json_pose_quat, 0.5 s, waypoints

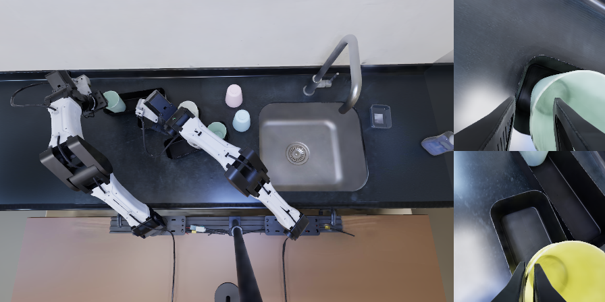R 397 257 103, 31 55 -77, 93 -36 11, 8. L 477 495 81, 43 8 -90, 41 -90 12, 33. Camera 89 -20 875, 23 1 -97, 0 -100 -2
{"right": {"position": [0.397, 0.257, 0.103], "rotation": [0.145, -0.767, -0.547, -0.304], "gripper": 0.008}, "left": {"position": [0.477, 0.495, 0.081], "rotation": [0.010, 0.950, 0.219, 0.224], "gripper": 0.033}}

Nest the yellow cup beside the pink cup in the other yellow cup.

{"right": {"position": [0.396, 0.250, 0.109], "rotation": [0.137, -0.776, -0.543, -0.290], "gripper": 0.033}, "left": {"position": [0.476, 0.495, 0.081], "gripper": 0.000}}
